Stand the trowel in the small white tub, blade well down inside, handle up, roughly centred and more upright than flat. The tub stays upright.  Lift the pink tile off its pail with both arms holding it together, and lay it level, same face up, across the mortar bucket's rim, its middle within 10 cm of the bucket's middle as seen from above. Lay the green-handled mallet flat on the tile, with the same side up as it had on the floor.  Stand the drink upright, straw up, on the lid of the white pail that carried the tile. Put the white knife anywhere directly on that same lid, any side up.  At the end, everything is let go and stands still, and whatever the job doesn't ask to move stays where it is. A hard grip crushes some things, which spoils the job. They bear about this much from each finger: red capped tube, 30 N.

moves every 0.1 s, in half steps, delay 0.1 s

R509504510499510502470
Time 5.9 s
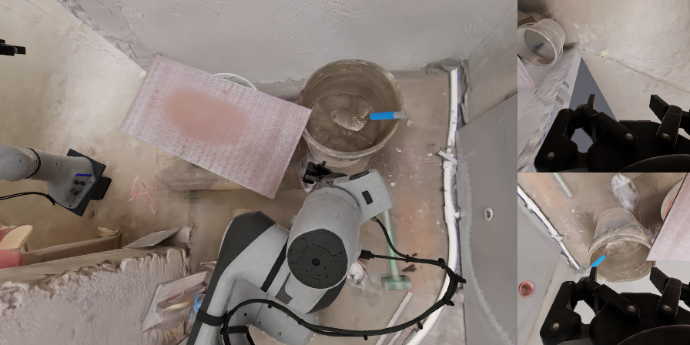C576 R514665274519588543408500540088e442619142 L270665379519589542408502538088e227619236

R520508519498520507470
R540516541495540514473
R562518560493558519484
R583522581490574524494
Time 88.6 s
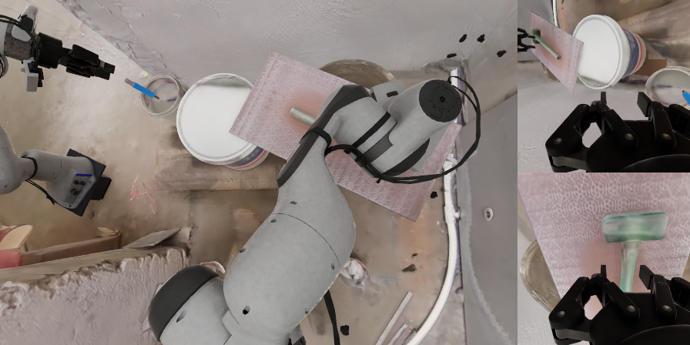C576 R536696300488599512442503419060e468592208 L358665348564577494423564507056e224597280

R573456353488542493500
R581482334486548494500
R578498325486552494500
R568508319488554495500
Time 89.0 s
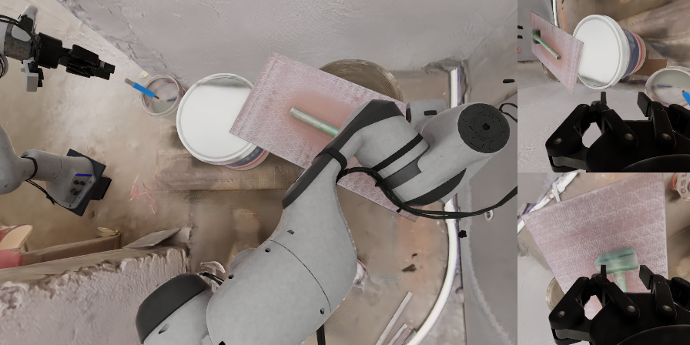C576 R553690280497600508425503434060e463592204 L358665348564577494423564507056e224597280

R561512321492554492500
R550522320495554491500
R540530321499556488500e449504466
R527542320501556489500e447506465
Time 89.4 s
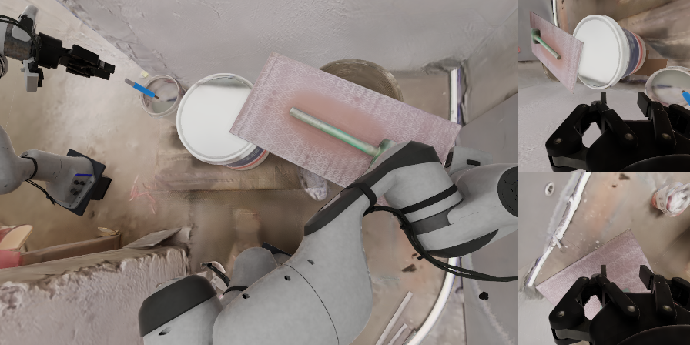C576 R565693258502600505411504455060e462592202 L358665348564577494423564507056e224597280

R514550320505556488500
R500558321508554490500
R491564324509552489500
R483568326509552489500
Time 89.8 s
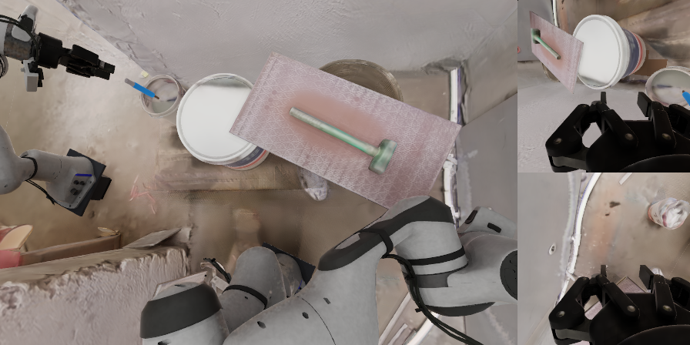C576 R574702228510599506402511485060e459592199 L358665348564577494423564507056e224597280

R478570330511552489500
R476570332512552490500
R477570336514552490500
R478572340516550491500
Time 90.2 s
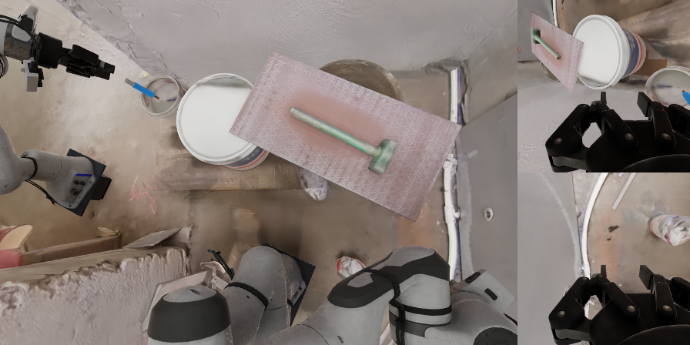C576 R575712200518598506402517513060e460592197 L358665348563577494423564507056e224597280

R483576343519550493500
R486578344519548493500
R489580341519546493500
R491580341519544495500
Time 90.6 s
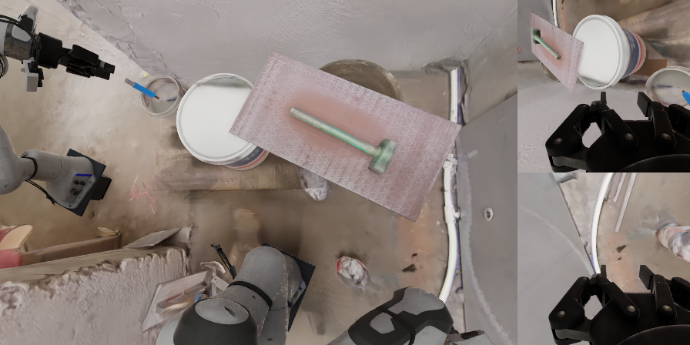C576 R574720178525597508410520538060e465592194 L358665348563577494423564507056e224597280

R493578340519542495500
R501574340519542495500
R508572340519540495500
R511572339519538495528
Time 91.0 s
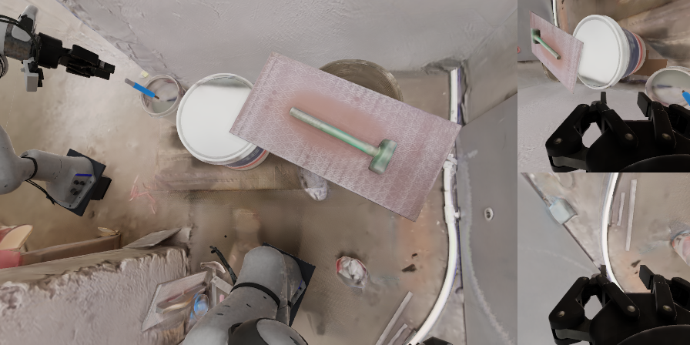C576 R572732148532594510426519564060e482594189 L358665348563577494423564507056e224597280

R512572341521536494528
R513570339523536494525e656564471
R514568334525536491516e650576458
R518566331524536489506
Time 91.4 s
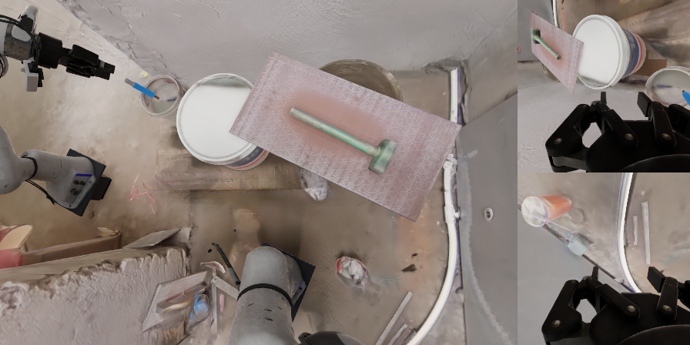C576 R571741126536593510440514579085e499600185 L358665348563577494423564507056e224597280

R522566332524536489500
R522568338523532487500
R521568343525530485500
R523562365522526483500
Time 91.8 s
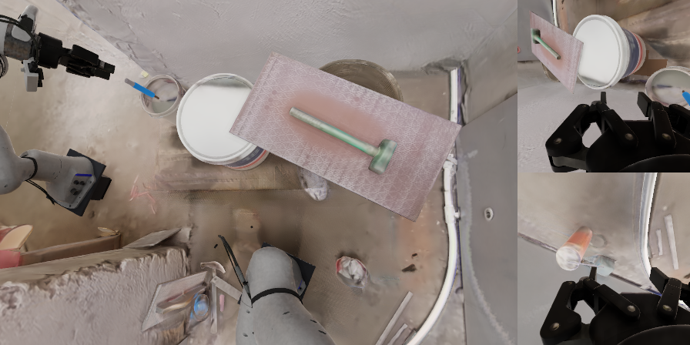C576 R570752097541590512460506592088e517614173 L358665348563577494423564507056e224597280

R526556385520522482500
R528540415516516483500
R531526440514512484500
R533506468510506485500
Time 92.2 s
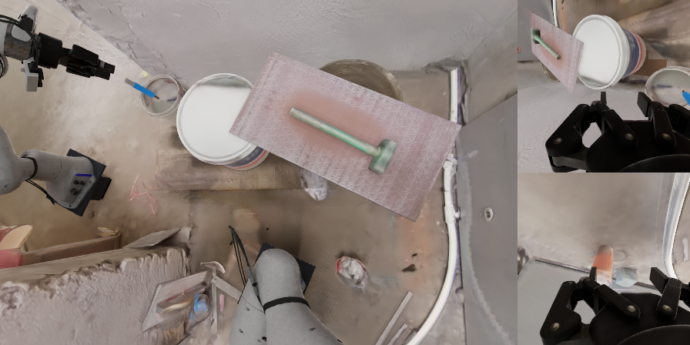C576 R569762081546588513470501595088e523626162 L358665348563577494423564507056e224597280

R534490487509504487500
R531480500507502488500
R531474506505500488500
R527474507505500488500
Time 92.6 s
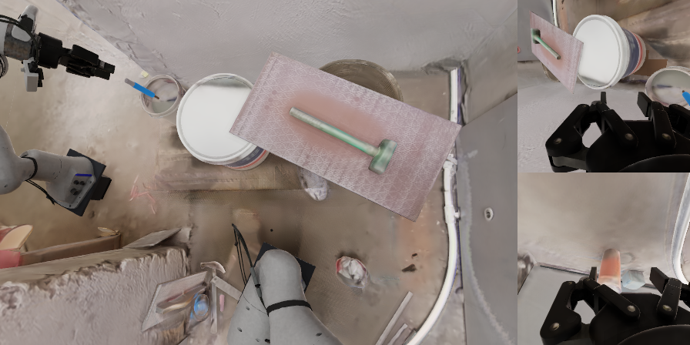C576 R570764079547587514472500596088e524630159 L358665348563577494423564507056e224597280

R523474508505500488500
R516478506504500491500
R507482504502500493500
R501486502
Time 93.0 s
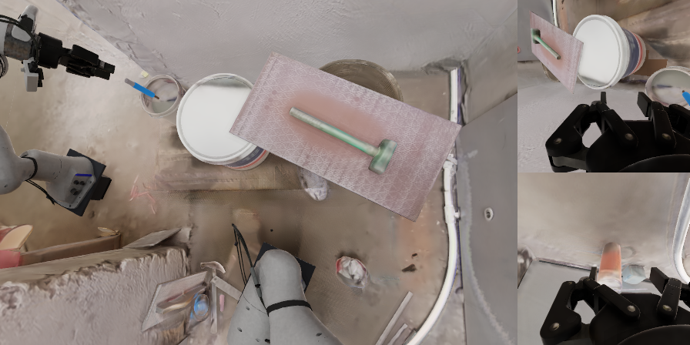C576 R573762079550585515472499596088e524630159 L358665348563577494423564507056e224597280

R499488502
R499492502
R497494505
R497498505
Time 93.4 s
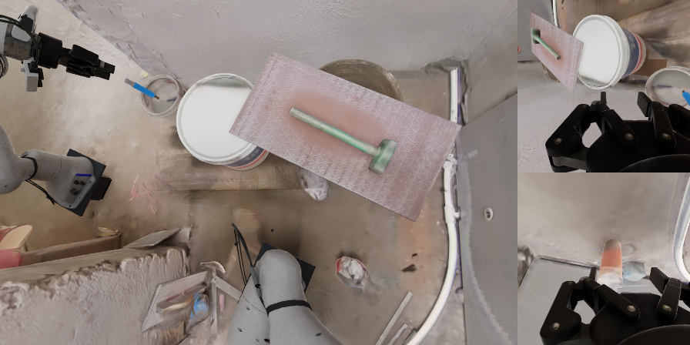C576 R574761079551585515472499596088e524629159 L358665348563577494423564507056e224597280

R495502505
R495502505
R495502505
R497500505
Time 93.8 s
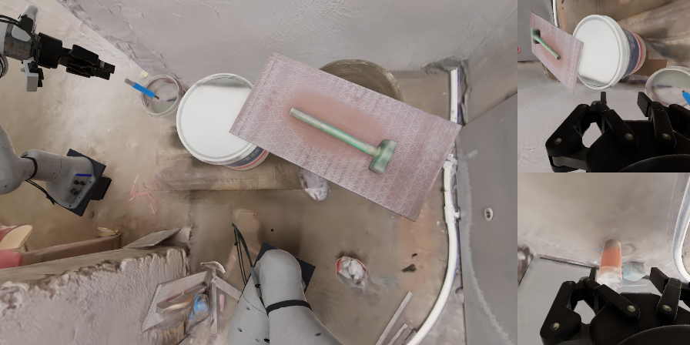C576 R573761079551585516472499596088e524629159 L358665348563577494423564507056e224597280

hold
hold
hold
hold
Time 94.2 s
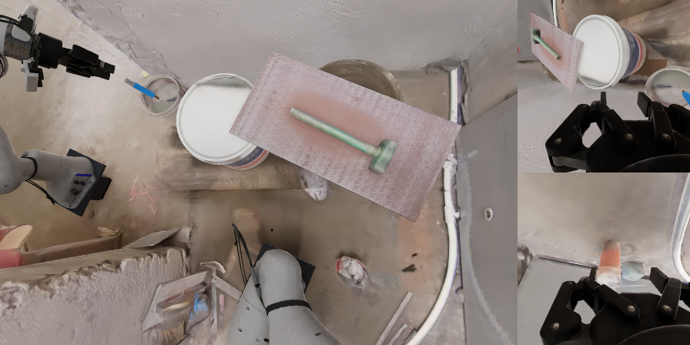C576 R573760080551584516472499596088e523629159 L358665348563577494423564507056e224597280

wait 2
R510516499504500493500
R518530499508500485500
R535562499517500470500
R545592492524500458500
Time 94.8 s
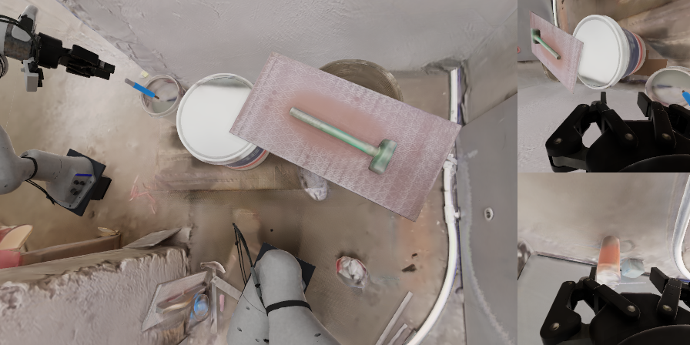C576 R575761081555581517472499596088e523630157 L358665348563577494423564507056e224597280

R556612486526500458500
R562622483524500460500
R567614486519498470500
R573604492514498477500
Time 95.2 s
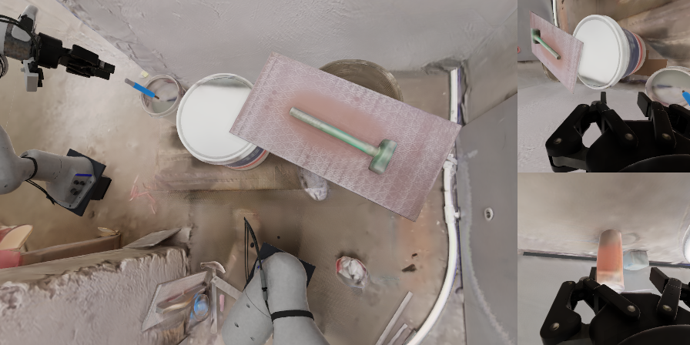C576 R582772083572565525473493596088e522641147 L358665348564577494423564507056e224597280

R572586499509498487500
R569574504506496492500
R557560503
R546554500
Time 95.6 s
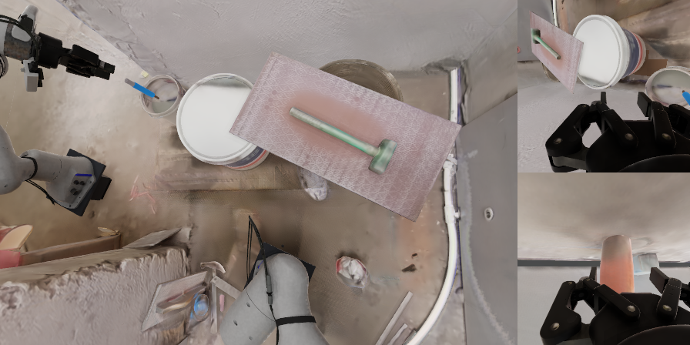C576 R593783085577557529471491595088e523653142 L358665348563577494423564507056e224597280

R528544494
R514538492
R506534490
R502530491
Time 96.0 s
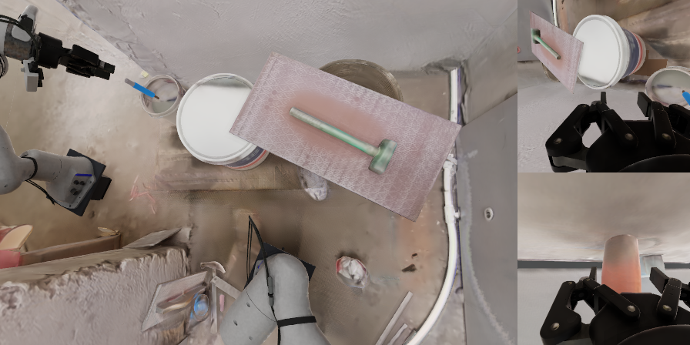C576 R596785085577556530470492595088e524657141 L358665348563577494423564507056e224597280

R500528492501502504471
R500520492501502504471
R498512492501502502474
R498502494499502502484
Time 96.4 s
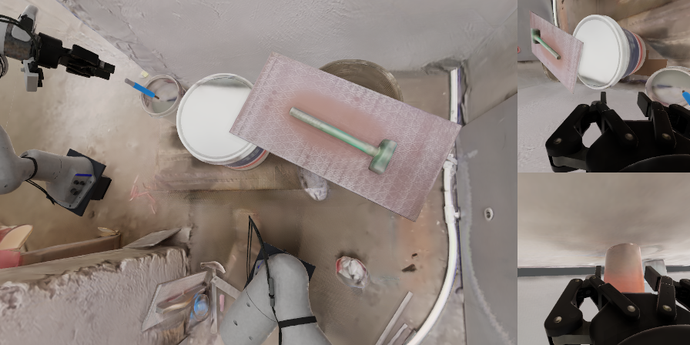C576 R597788085577557530470490595069e525660141 L358665348563577494423564507056e224597280

R499498496499502502495
R499496498
R498480501
R499464502
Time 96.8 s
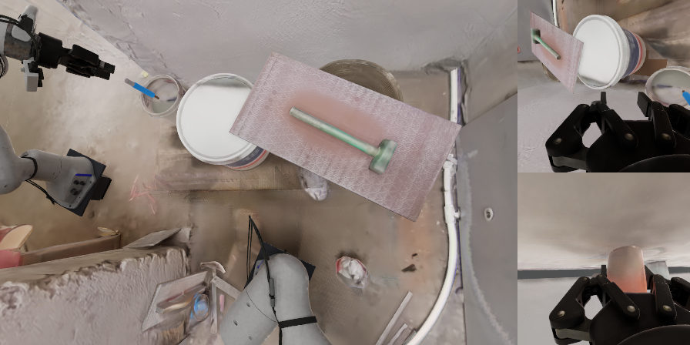C576 R596789084576557529471490595059e525661141 L358665348563577494423564507056e224597280

R499434504
R498406507
R495388514
R490376524
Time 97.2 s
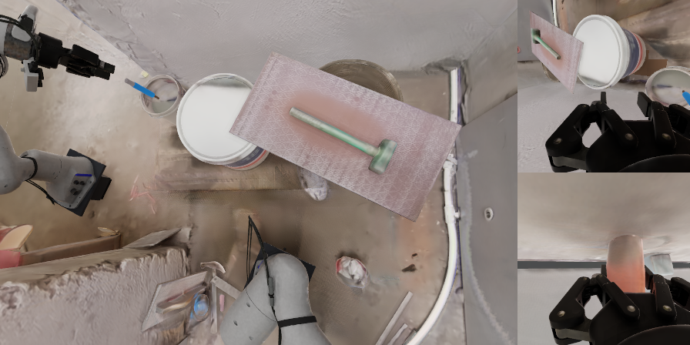C576 R598782081577557528472491596059e524657142 L358665348563577494423564507056e224597280

R486380531
R483386536
R482406538504496501500
R480422539504496501500
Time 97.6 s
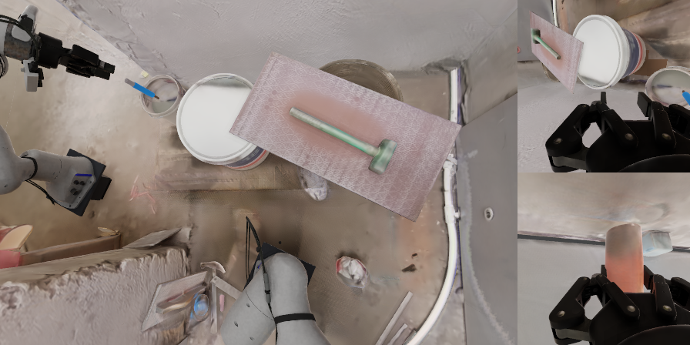C576 R599766080577558526473492596059e523646145 L358665348563577494423564507056e224597280

R480448539504494501500
R482468538504494501500
R483478536505494503500
R485484535505494503500
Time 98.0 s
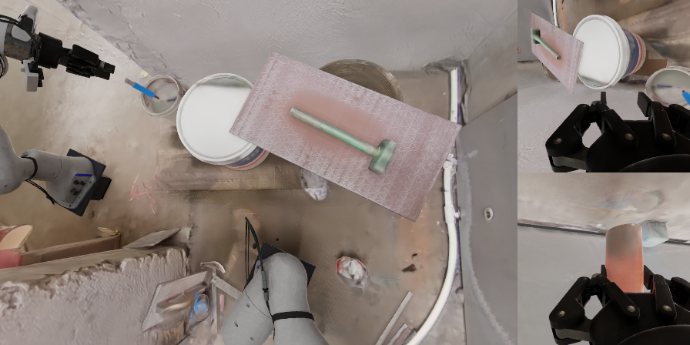C576 R598762080577558526473492596059e522641147 L358665348563577494423564507056e224597280

R486484533504494501500
R486482531504494501500
R489480526
R491482519
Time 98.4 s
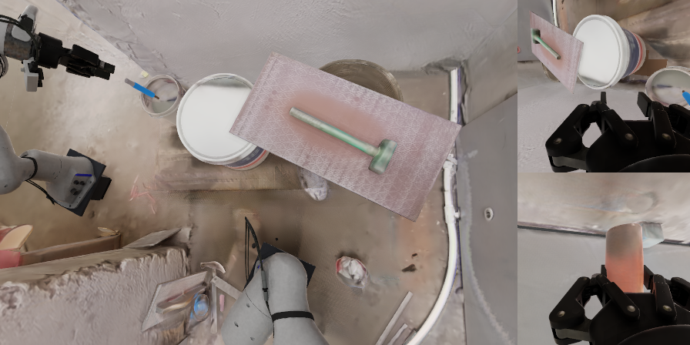C576 R597761083576558528472491596059e522640147 L358665348563577494423564507056e224597280

R495486512
R497494505
hold
R501506498
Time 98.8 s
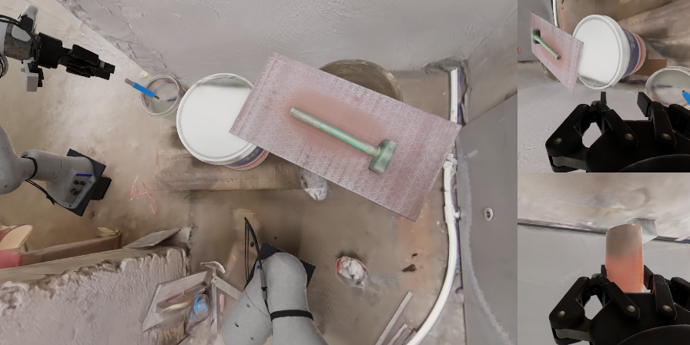C576 R596759085576557529471490595059e521638148 L358665348563577494423564507056e224597280

R503506497
R503506497
R503506497
R503506497
R503506495
R503506495
R503506495
R503506495
R503504495
R505502495
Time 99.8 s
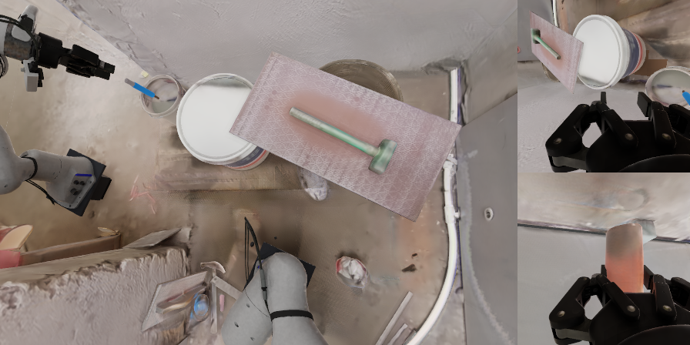C576 R596759085576558530471490595059e521638148 L358665348563577494423564507056e224597280

R503500495
R503500497
hold
hold
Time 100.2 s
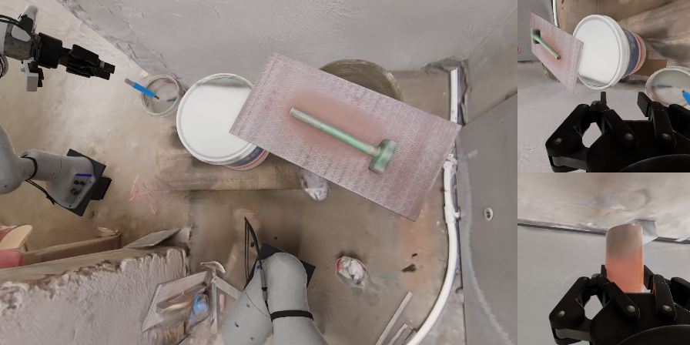C576 R597760085576558530470490595059e522638148 L358665348563577494423564507056e224597280

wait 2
R497492518
R495484535499498498500
R488466578501494496500
R483448619502490493500
R475426656502488491500
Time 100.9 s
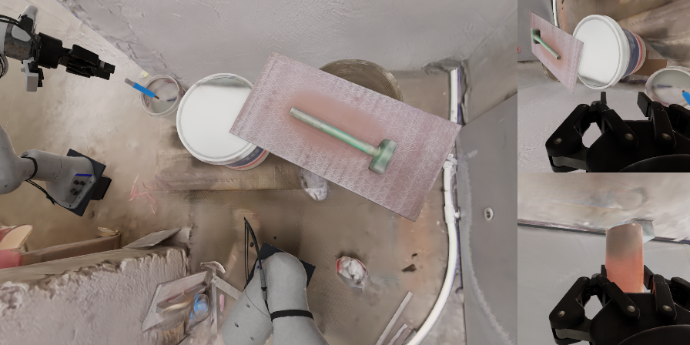C576 R597759088576557532469489594059e522637149 L358665348563577494423564507056e224597280

R469410681504486491500
R465400694503486489500
R458398700503484489500
R454398702503484489500
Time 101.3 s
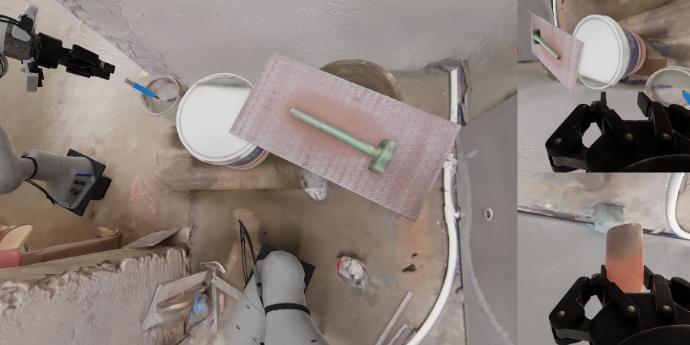C576 R596751110575553539461488592059e519625158 L358665348563577494423564507056e224597280

R452402702501484489500
R450402701502482491500
R447406699500482492500
R446406694498480492500
